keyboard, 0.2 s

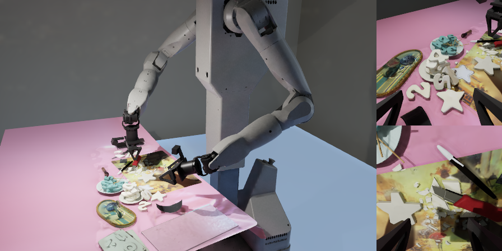R -280 777 1690, 0 100 1, -33 -1 95, 71. L -95 723 1390, -87 37 33, 35 0 94, 89. Base. Head 0 66. Camera 878, 0 34 94, 100 0 0

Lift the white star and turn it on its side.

R> d22 f7 s15
